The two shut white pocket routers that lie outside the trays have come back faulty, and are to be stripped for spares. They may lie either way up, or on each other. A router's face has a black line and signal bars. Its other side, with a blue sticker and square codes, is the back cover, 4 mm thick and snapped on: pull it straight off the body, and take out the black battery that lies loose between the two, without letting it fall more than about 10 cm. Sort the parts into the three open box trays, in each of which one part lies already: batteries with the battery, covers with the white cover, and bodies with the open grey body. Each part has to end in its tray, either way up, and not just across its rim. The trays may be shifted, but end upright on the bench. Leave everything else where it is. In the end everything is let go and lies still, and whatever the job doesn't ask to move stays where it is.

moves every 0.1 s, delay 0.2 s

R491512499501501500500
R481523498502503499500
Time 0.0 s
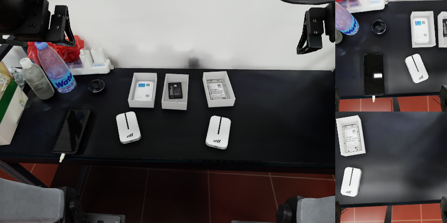C551 R579565338501589546600502494098 L443561345504586551600500492099

R467539497505505499500
R460544499509508498500
R460547503512511498489
R462546508513514498489
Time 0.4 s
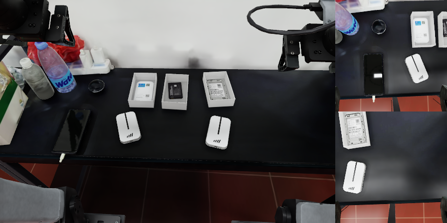C551 R570576335500590544600503495098 L443561345504586551600500492099

R464546512515516498489
R464546514516517498494
R466547514517518499500
R466546515517518500500
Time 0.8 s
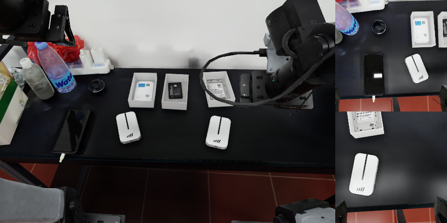C551 R554597332504588547600499493085 L443561345504586551600500492099

R470544517517518500500
R473541518516517501500
R482530519516515502500
R488521519514513502500
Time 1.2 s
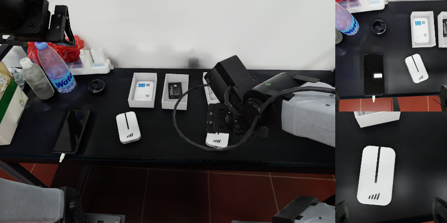C551 R542616331512585552599496484083 L443561345504586551600500492099

R495512518512509502500
R499508516510506501500
R502506512507504500500
R503505509505503499500
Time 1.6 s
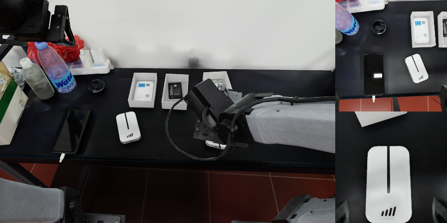C551 R538626335516581557597499475083 L443561345504586551600500492099

R504504507504503499500
R505505505503503498500
R506505505503503498500
R507505504502503497500
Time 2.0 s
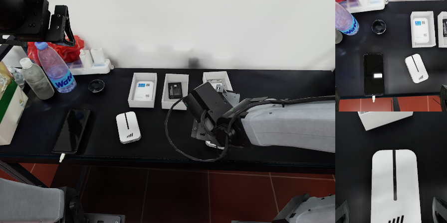C551 R537628337514579560597502475083 L443561345504586551600500492099

R508504504502502497500
R507503503502502497500
R507502502502502497500
R507501502501502497500
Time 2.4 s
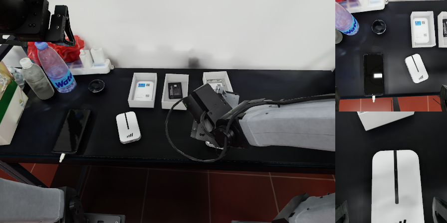C551 R537629338514578560597502474083 L443561345504586551600500492099

R507501501501502497500
R507501501501502497500
R506501501501502497500
R506501501501502497500
R507501500501502496500
R507501500501501496500
R507501500501501496500
R507501500501502497500
R506500501501502497500
R506500501501502497500
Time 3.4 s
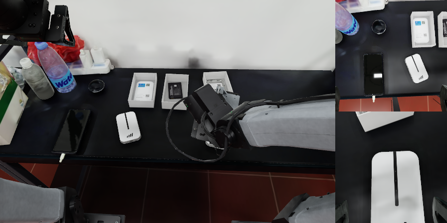C551 R537629338514578561596503474083 L443561345504586551600500492099

R506500501501501497500
R508505503501501496494
R509509506501501496494
R510513508501501496500
R509514509501500496500
R507512508502499497500
R505511507502499497500
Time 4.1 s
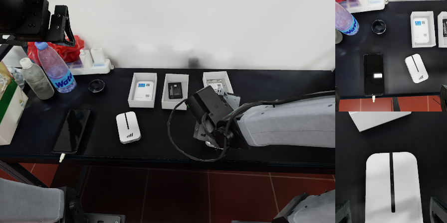C551 R538632339516578560596502473077 L443561345504586551600500492099

R503508505
R502507504
R502504503
R503503501
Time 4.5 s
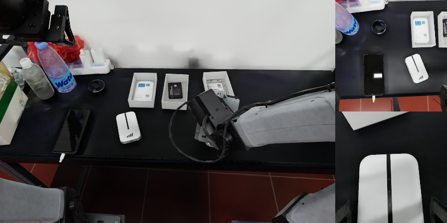C551 R539636341516577561596501473077 L443561345504586551600500492099

R504502500
R505502500
R505502499
R505502499
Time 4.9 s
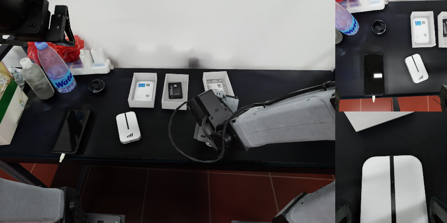C551 R539636341516577562596502473077 L443561345504586551600500492099

R505502499
R505502499
R505502499
R504502499
R503501500
R503500500
R502499501
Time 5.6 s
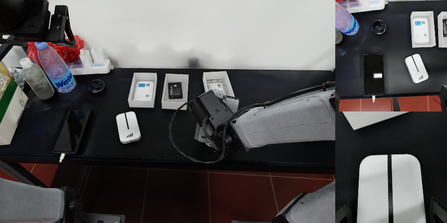C551 R539637341516577562597501474077 L443561345504586551600500492099

R502499501
R502499501
R502499501
R502499501
R502499501
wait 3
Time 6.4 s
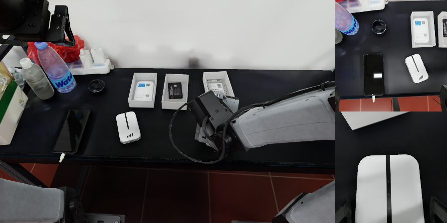C551 R540637341517577562596500474077 L443561345504586551600500492099

hold
hold
R499500500500500500460
R499500500500500500460
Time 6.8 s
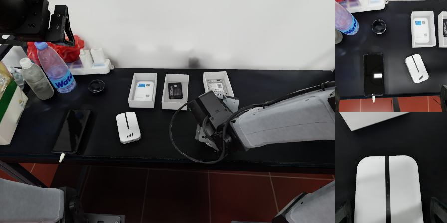C551 R540637341518577562596499473077 L443561345504586551600500492099

R499500500500500500460
R499500500500500501460
R499500500500500501460
hold
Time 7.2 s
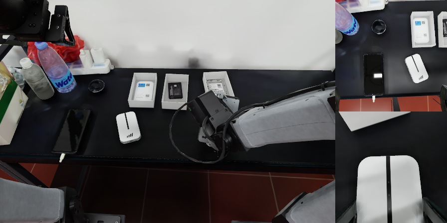C551 R540637341518577562596499473063 L443561345504586551600500492099

R498497501501500501490
R497493502502500502490
R497485502503500503490
R496476503504500503490
R494463507506504516490 L510507505503497494500
R491453513507508529490 L520513511505494488500
R486450521508510539490 L535522518508490479500
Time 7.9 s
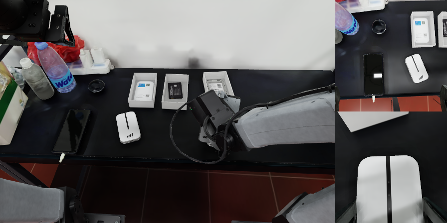C551 R540634341517576562596500473063 L443562345504586551600499493099

R479453525507510544490 L546522526513486471500
R472460528506508547490 L552522532514484465492
R469462531506506549490 L554518537514484461492
R466460537507505551490 L554514541513485458490
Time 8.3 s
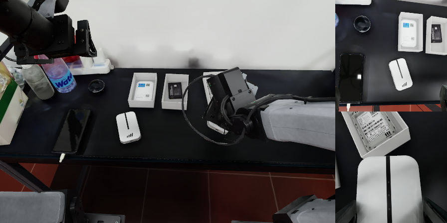C551 R540622347502575566587531462063 L453574347514584552598483501097

R463456542510503553490 L555513541511486456495
R460454548512500554490 L556512540508488455494
R459453550513498554490 L557510539507491455500
R458449553514495554490 L558511540503494455500
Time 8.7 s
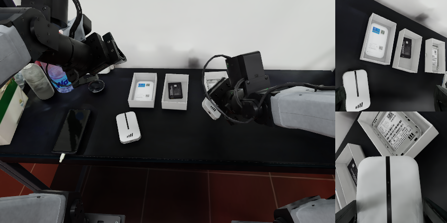C551 R536618355479570568561564454063 L469587355534573559585449515086

R458444556517493554490 L558513538500496455500
R461444553519490551490 L558513537497499455500
R464446548520487548490 L558511534496501455500
R470452534519486539490 L553508530496503459500
